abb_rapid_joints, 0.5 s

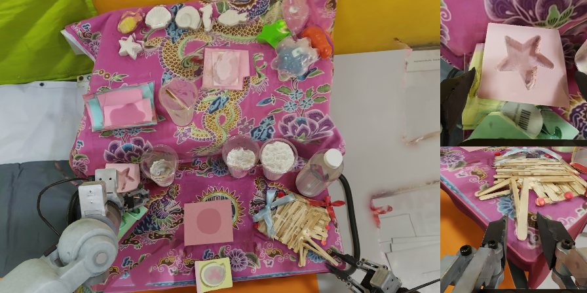R joints -89 68 50 73 13 32 -67, 255 -283 12, 62 71 -34, 75 -66 0, 27. L joints 48 -46 21 -105 -73 22 -49, 460 186 48, 62 -2 -79, -3 -100 0, 92. Camera 129 -19 1054, 38 -3 -93, -8 -100 0
T_ROB_R: MoveAbsJ [-89.4,68.1,50.0,72.9,13.2,31.9,-66.9], vmax, fine, tool0;
T_ROB_R: g_MoveTo 27.2;
T_ROB_L: MoveAbsJ [48.1,-45.8,20.8,-105.5,-73.1,22.3,-49.5], vmax, fine, tool0;
T_ROB_L: g_MoveTo 92.2;

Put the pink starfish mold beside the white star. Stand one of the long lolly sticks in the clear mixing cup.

T_ROB_R: MoveAbsJ [-88.6,68.3,49.6,71.3,13.0,32.8,-66.9], vmax, fine, tool0;
T_ROB_R: g_MoveTo 25.9;
T_ROB_L: MoveAbsJ [47.1,-46.4,22.3,-103.1,-72.6,21.0,-48.1], vmax, fine, tool0;
